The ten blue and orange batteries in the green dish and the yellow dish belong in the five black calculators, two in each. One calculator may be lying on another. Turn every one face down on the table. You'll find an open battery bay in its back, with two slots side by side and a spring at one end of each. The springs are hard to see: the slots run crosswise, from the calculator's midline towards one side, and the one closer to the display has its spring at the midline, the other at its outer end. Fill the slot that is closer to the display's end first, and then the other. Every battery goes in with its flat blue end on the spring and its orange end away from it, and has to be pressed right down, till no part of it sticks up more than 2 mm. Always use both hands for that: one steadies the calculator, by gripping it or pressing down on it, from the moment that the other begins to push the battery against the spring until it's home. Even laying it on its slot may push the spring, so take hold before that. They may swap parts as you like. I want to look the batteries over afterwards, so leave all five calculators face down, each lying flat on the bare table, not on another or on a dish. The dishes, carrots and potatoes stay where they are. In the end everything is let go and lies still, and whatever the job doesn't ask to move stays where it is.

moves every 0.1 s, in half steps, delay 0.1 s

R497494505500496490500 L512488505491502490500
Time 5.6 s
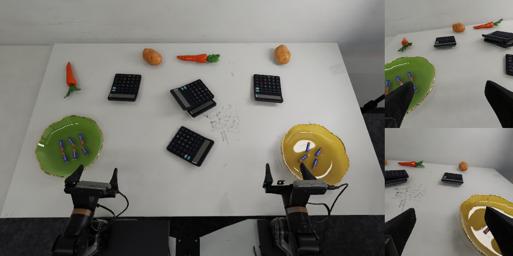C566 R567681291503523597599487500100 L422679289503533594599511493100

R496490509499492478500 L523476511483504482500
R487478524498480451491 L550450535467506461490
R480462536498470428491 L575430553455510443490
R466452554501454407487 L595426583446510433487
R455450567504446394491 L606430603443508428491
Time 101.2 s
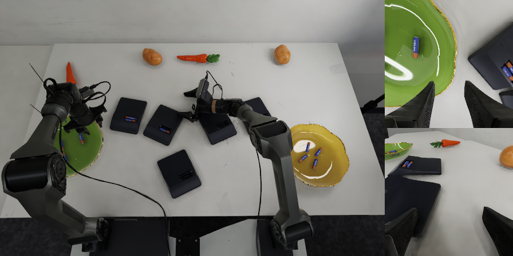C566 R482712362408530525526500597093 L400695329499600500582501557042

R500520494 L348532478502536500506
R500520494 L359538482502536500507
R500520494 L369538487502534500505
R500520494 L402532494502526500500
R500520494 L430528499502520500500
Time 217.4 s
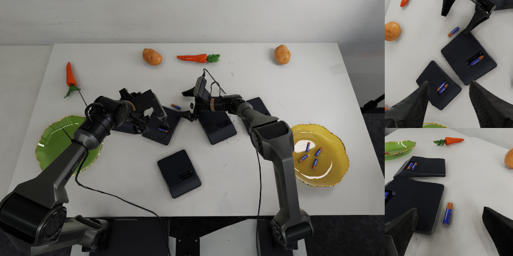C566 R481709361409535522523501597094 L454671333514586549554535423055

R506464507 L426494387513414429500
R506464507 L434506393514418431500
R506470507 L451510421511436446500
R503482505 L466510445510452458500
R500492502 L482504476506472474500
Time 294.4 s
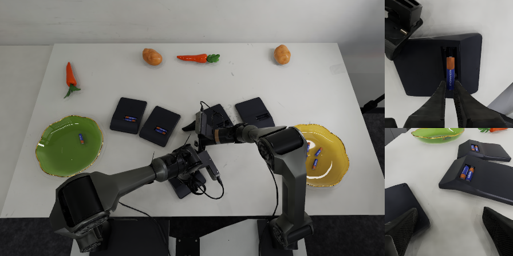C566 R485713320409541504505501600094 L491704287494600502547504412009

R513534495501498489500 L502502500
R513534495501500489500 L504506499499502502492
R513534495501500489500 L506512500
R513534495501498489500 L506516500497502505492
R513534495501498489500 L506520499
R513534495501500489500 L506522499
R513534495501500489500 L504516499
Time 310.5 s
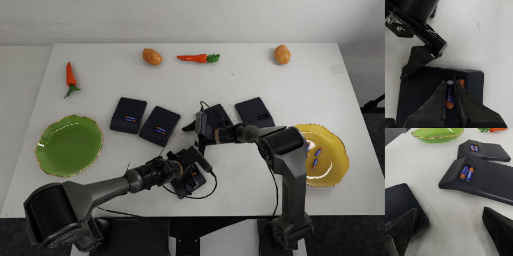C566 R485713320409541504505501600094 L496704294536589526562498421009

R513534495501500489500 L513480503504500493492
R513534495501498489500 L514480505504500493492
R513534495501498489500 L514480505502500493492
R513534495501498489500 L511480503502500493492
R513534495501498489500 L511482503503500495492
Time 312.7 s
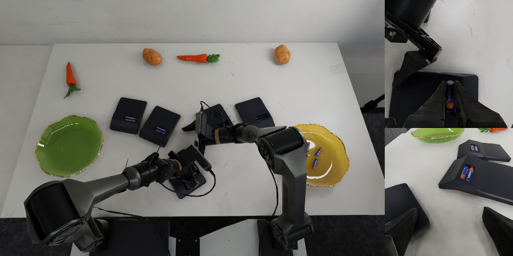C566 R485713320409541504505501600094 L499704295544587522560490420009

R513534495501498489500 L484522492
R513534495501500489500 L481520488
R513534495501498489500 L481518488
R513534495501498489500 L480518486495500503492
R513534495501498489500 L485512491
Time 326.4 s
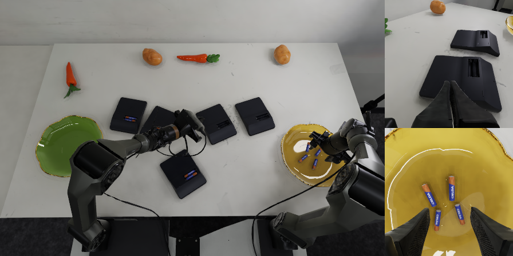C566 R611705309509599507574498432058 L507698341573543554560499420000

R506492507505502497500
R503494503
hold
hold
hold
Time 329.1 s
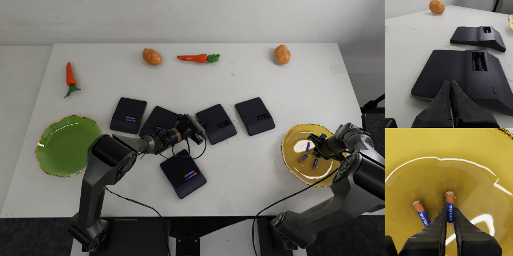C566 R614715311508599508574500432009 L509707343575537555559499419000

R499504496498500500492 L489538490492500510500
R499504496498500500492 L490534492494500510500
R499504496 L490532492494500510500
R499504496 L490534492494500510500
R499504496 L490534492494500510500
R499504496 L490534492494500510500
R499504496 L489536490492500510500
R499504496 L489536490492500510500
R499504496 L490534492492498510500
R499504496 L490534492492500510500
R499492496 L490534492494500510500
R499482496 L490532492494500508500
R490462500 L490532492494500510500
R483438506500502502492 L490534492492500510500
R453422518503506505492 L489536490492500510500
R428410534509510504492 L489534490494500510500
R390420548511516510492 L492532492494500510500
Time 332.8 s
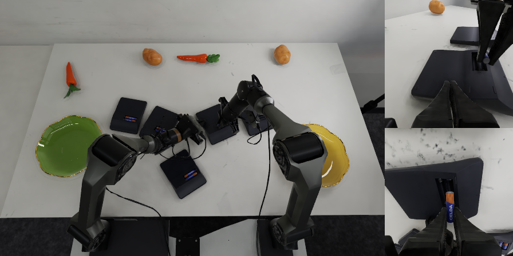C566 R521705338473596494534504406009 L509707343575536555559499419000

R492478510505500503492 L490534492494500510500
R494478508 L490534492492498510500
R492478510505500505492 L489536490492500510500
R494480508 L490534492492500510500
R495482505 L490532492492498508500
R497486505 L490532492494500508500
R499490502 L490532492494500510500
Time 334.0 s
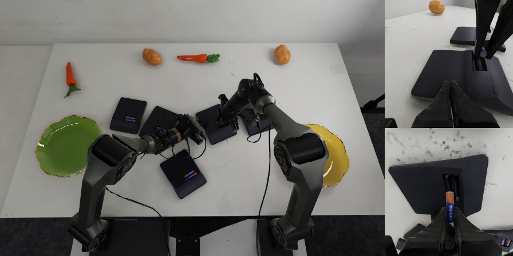C566 R520702340471596496534507406009 L509707343575536555559499419000

L490534492494500508500
R504506499499502502492 L490532492494498508500
R508510498499504504492 L490532492494500510500
R514516499502506508492 L488536493492500510500
R516522500502506510492 L488536493492498510500
R513524503504506507492 L489534490492500510500
R510526506505504505492 L491534490492500510500
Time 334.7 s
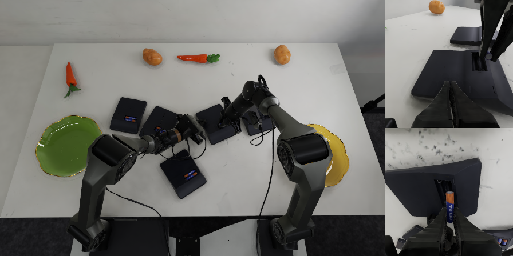C566 R522704338467594495531506405009 L509707343575536555559499419000

R505518505 L490534492492498508500
R503516503 L490534492492500508500
R509514504 L490532492494500510500
R512510505 L490532492494500510500
R512510505 L490534492494500510500
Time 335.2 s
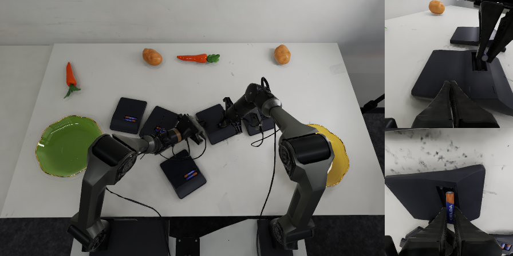C566 R523706339465594498530510405009 L509707343575536555559499419000

R509510504 L490534492492500508500
R505510503 L489534490492500510500
R502510501 L491534490492500510500
R502510501 L491534490494500510500
R502510500 L490532492494500510500
R502510500 L490532492492500508500
R502510500 L490534492492498510500
R502510500 L491534490492500510500
R502508500 L490534492494500510500
R502508500 L490532492492498508500
R501506498 L490532492492498508500
R501506498 L490534492492500508500
R501504498 L490532492494500510500
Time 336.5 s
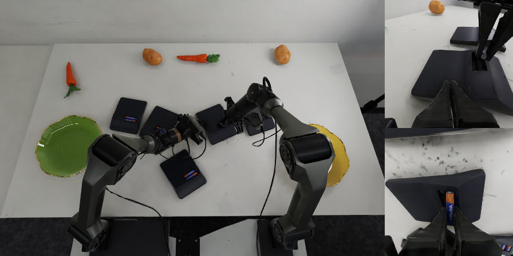C566 R524706340465594499530510405009 L509707343575536555559499419000

R501504498 L490532492494500510500
R501504498 L490534492494500510500
L490534492492498508500
L490534492492500510500
R502502500498500499514 L489534490492500510500
R502502500500500498507 L490534492492498510500
L490532492494500510500
L490532492494500508500
L490532492492498508500
L490534492492500510500
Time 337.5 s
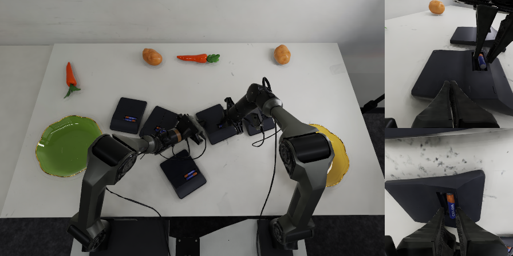C566 R524707340465594498530509405016 L509707343575536555559499419000

L489536490492500510500
R500486500 L490534492494500510500
R500476500 L490532492494500510500
R501466498 L490532492492500508500
R500456498 L490534492492500510500
R496458501 L491534490492500510500
R493462504 L491532490494500510500
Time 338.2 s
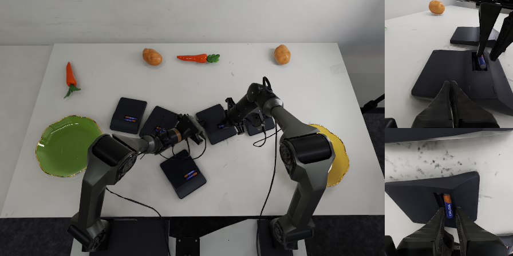C566 R525706339467594497530507405016 L509707343575536555559499419000

R493470506 L490532492494500510500
R493474506 L490534492492500510500
R493474506 L490534492492498508500
R493474506 L490532492494500508500
R493478504 L490532492494500510500
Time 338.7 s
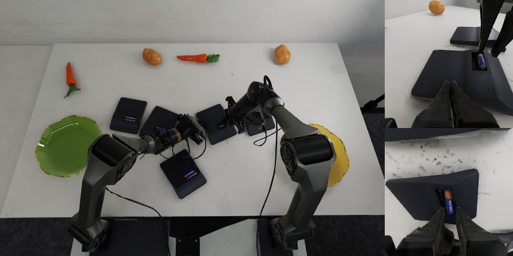C566 R525704339467594497530508405016 L509707343575536555559499419000

R494486501 L490534492492498510500
R496494501 L489536490492500510500
L490534492492500510500
L490532492492498508500
L490534492492500508500
L490532492494500510500
R498502500500498494500 L490532492494500510500
R496504501503494487500 L490532492494500510500
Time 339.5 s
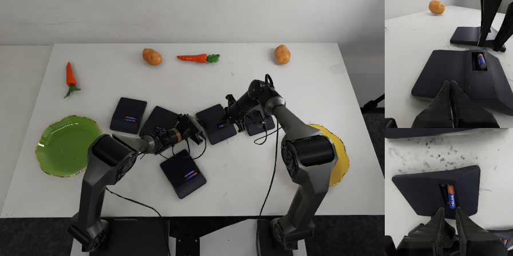C566 R525702340466594499530509405016 L509707343575536555559499419000

R496510501507490471493 L490532492492500508500
R496518499510484458493 L490534492492500508500
R496522501513482451494 L491534490492500510500
R499526502513482451500 L491532490494500510500
R504532501509488463496 L492532492494500510500
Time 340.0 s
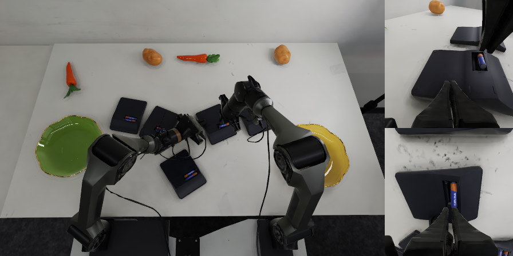C566 R522702340486599503539509408003 L509707343575536555559499419000

R508538500504492474500 L490532492494500510500
R513540501502496485500 L490534492492498508500
R515542500500498492500 L490534492492500508500
R514546497 L490534492492500510500
R512548497 L490534492492500510500
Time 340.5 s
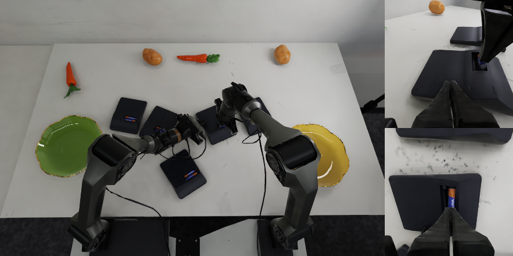C566 R523707339499600505544505410000 L509707343575536555559499419000

R512542497 L492532492494500510500
R513542495 L490532492494500510500
R513536495 L490532492494500510500
R512530497 L490532492492498508500
R512530497 L490532492492500508500
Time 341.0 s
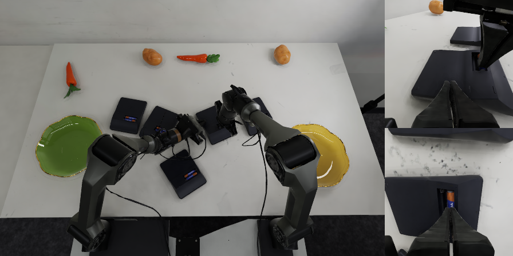C566 R523709338498600506543506410000 L509707343575536555559499419000

R512530497 L490534492492500508500
R512530497 L490532492494500510500
R512530497 L492532492494500510500
R512530497 L491534490494500510500
R512530497 L489534490492500508500
R510524498 L490534492492500510500
R510518500 L490534492492498510500
R507506502 L489534490492500510500
R503492505 L490532492494500510500
R504470507499498496514 L490532492492498508500
R506454507499496496508 L491532490492500510500
R532448496499492494513 L490534492492500508500
R557442488499486496508 L490534492494500510500
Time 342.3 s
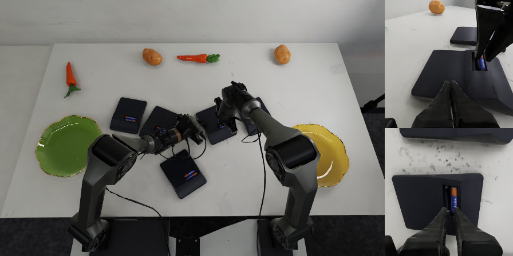C566 R523704340498600505544505410011 L509707343575536555559499419000

R598452473499480494513 L490532492494500510500
R628466460496476493508 L490534492494500510500
R645486447492476494510 L490534492492498510500
R652496441491476496506 L490534492492500510500
R654506439491480498509 L490534492492500510500
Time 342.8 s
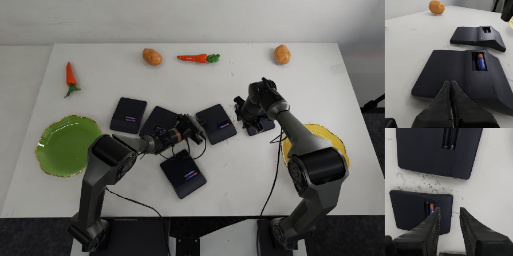C566 R544695334500600504553504416028 L509707343575536555559499419000

R652512439491482498507 L490532492492498508500
R648518440492486500510 L490532492494498508500
R646520443492488502507 L490534492494500510500
R646526441493492506510 L490534492492500510500
R646530441496492507507 L490534492492498510500
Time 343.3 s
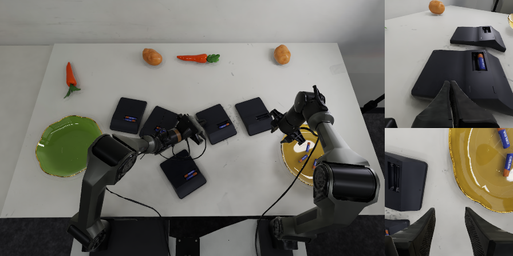C566 R575696321499600497560498420044 L509707343575536555559499419000

R632532444496494507508 L490534492492498510500
R619534448496494507505 L490534492494500510500
R587534462497496505505 L490532492492500508500
R563534470497496505500 L490532492492500508500
R533526483497496503500 L490534492492500508500
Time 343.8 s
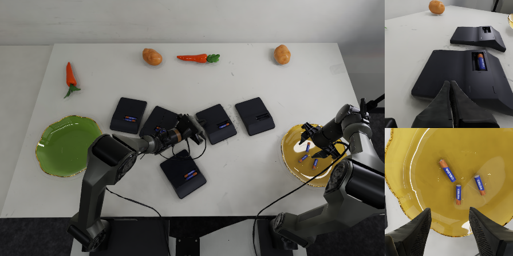C566 R599700310494600494560499420055 L509707343575536555559499419000

R516520492 L492532492494500510500
R505516497 L492532492494500510500
R504514499 L491532490494500510500
R504514499 L490532492492500508500
R504514499 L490534492492498508500
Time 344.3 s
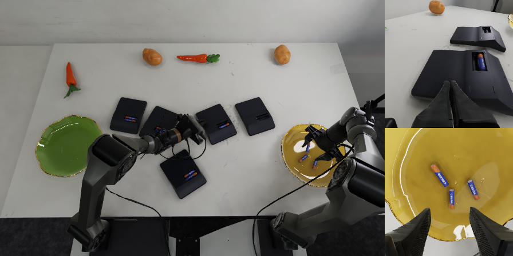C566 R602701309493600493561499421056 L509707343575536555559499419000

R504512499 L490534492492500510500
R502508500 L492532492494500510500
R501504498 L490532492494500510500
L490534492494500510500
L490534492492498508500
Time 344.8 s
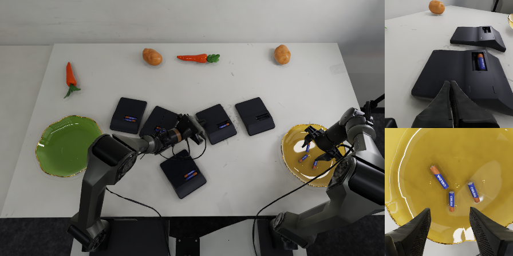C566 R602703309493599493561499421056 L509707343575536555559499419000

L490532492492500508500
L490534492492500510500
R500506500500500502493 L490534492492500510500
R500512500500500502493 L490532492494500510500
R500524500499498502479 L490532492494498510500
R502534500499498502483 L490532492494500510500
R502542500499500502483 L490534492492500508500
R502544500499500502491 L490532492492498508500
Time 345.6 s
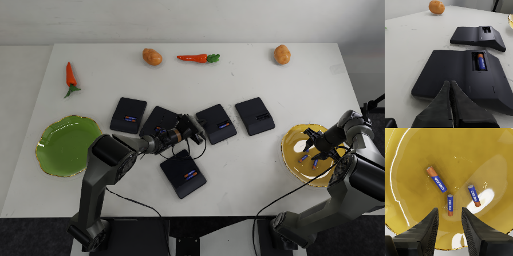C566 R603707308492599492562499422031 L509707343575536555559499419000

R500542500500500502495 L491532490492500508500
R500538502 L491534490494500510500
R499526502 L490532492494500510500
R499516502 L490534492494500510500
R499508502 L490534492492498510500
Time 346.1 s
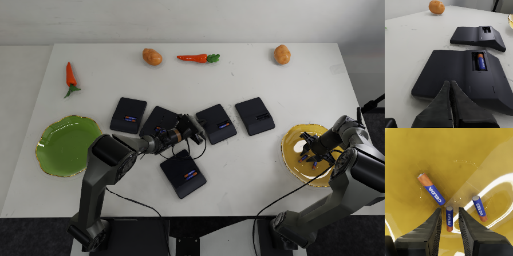C566 R603715308491599491562499422024 L509707343575536555559499419000

R499506502 L490534492492498510500
R499504502500500500491 L490534492492500510500
R499504502500500500491 L490532492492500508500
R500504500500500500495 L490534492492498508500
R501504498 L490532492494500510500
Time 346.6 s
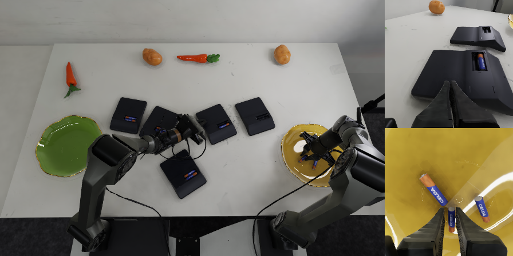C566 R602715309490599492562500421015 L509707343575536555559499419000

R501504498 L490532492494500510500
R500504498 L490532492494500508500
R500504498498500500485 L490534492492500508500
R501504498498500500485 L490534492492498510500
R501504498498500500492 L491536490492500510500
R501502498498500500492 L491534490492500510500
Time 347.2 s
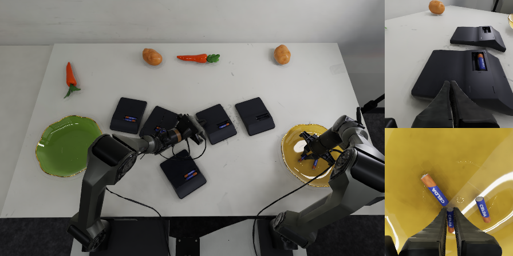C566 R602715309490599493562500422009 L509707343575536555559499419000

R501502498498500500492 L490532492492498508500
R501502498 L490532492492498508500
R501502498 L490534492494500510500
L490534492494500510500
R501502498 L490532492492500510500
R501502498 L490534492492498508500
R501502496 L490534492492498508500
R501502498 L490532492494500510500
R501502498 L490534492492500510500
R501492498 L490534492492498508500
R501480498 L490532492492498508500
R491454504500498498492 L490534492494500510500
R483428515500498494492 L490534492494500510500
R449410535505496486492 L490532492492500508500
R421402555508492482492 L490534492492498510500
R388412569513492476492 L490534492492498510500
R369424576514492474492 L490534492494500510500
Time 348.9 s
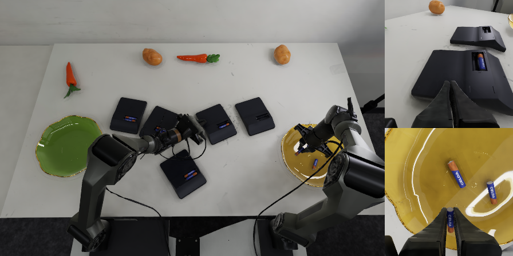C566 R594705314498600493566496425009 L509707343575536555559499419000

R357434579518496475492 L490534492492500508500
R355440578521500476492 L490532492492500508500
R352448576524506480492 L490534492492500510500
R352456574527510483492 L491534490494500510500
R351474572526516487492 L492532492494500508500
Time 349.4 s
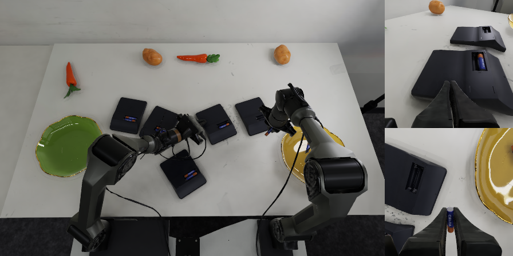C566 R564696331514599506568494427009 L509707343575536555559499419000

R351486570526520489492 L490532492494500508500
R361502562525522492492 L490534492492498510500
R371512555523524492492 L489536490492500510500
R401520533517520496492 L489536490492500510500
R426522517514516497492 L490532492492498508500
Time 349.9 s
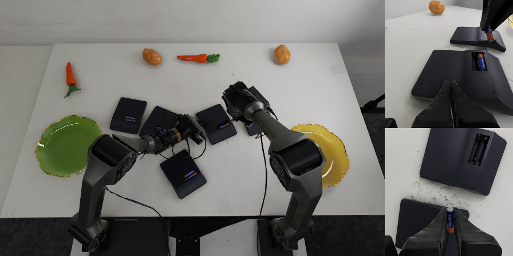C566 R535700345523595519561502421009 L509707343575536555559499419000

R457512502508510498492 L490534492492500508500
R471500501506506500492 L490534492492500510500
R484488502506504500492 L490532492494500510500
R491482504505504503492 L492534492494500510500
R493480506505502503492 L490532492492500510500
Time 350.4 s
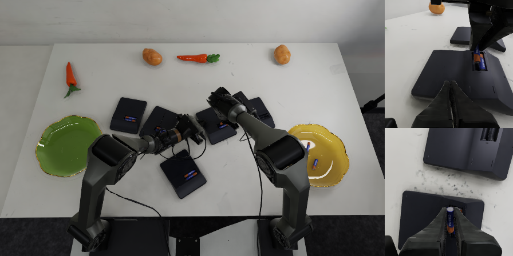C566 R528706345527594520556501417009 L509707343575536555559499419000

R493480506 L490532492492500508500
R493480504 L490532492492500508500
R495480503 L492534492494500510500
R495482503 L491532490494500510500
R495484503 L492532492494500510500
R496486501 L490534492492500508500
